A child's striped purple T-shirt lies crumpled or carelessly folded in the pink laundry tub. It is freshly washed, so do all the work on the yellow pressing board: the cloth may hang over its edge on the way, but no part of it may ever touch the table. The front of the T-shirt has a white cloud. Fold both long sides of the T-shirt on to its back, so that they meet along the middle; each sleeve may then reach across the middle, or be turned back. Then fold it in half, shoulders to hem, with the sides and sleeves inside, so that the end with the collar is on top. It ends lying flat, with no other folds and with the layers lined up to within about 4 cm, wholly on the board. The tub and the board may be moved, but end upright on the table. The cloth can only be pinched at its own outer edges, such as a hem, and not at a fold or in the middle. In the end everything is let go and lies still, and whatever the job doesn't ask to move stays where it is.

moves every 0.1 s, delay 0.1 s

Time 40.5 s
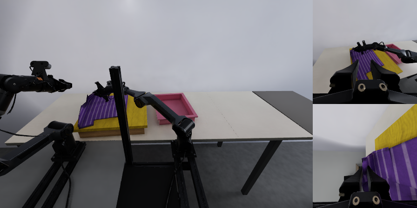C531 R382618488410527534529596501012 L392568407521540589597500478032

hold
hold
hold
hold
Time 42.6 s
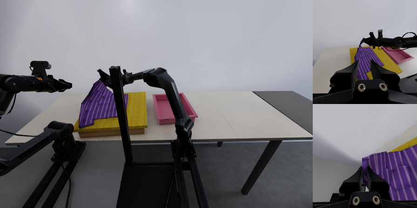C531 R409583473429515569539590520012 L392568407521540589597500478032

R540446470507500507490
R540446469507499507490
R540446469507498507490
R540446469508497507490
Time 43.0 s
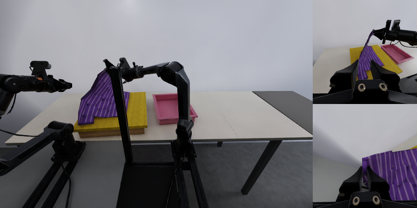C531 R423564464430504571532591526012 L392568407521540589597500478032

R540446469508497507490
R539448468508496507490
R539449469508495507490
R540449469508495506490
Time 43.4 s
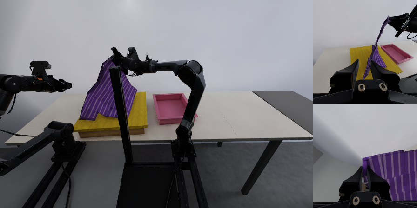C531 R438545454428490569521591535012 L392568407521540589597500478032

R540450470508495506490
R539451471508496506490
R539455472508496505490
R538459472508497505490
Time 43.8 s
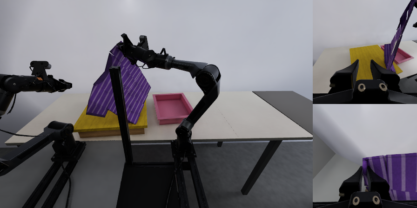C531 R455524443427476564509589545012 L392568407521540589597500478032

R537463473506497504490
R536465474506498504490
R534468475505498504490
R533467475505499505490
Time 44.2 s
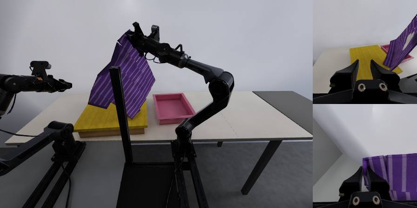C531 R466513435428468561504586550012 L392568407521540589597500478032

R531468477505499504490
R528470478504500504490
R523474481503500503490
R520477482502501503490
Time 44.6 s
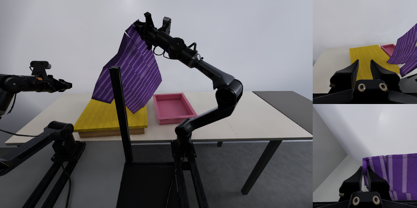C531 R479502428430459559498583556012 L392568407521540589597500478032

R517480484502501502490
R515482486502502502490
R512485488
R510487490501502501490
